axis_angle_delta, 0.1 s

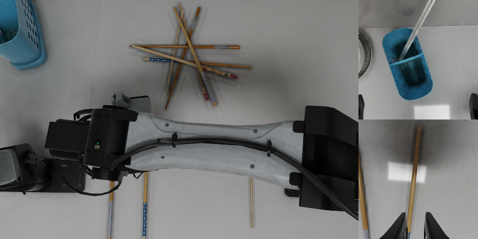R 40 81 76, -1 -4 -100, 14 -99 4, 18. L 278 352 294, 45 -2 -89, -2 -100 1, 98. Camera -2 6 712, 18 1 -98, 2 -100 -1

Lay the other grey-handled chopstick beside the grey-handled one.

right position: 3.5 -1.9 1.2; rotation: 0.62 -0.15 0.77 3.9; gripper: 1.8
left position: 0.0 0.0 0.0
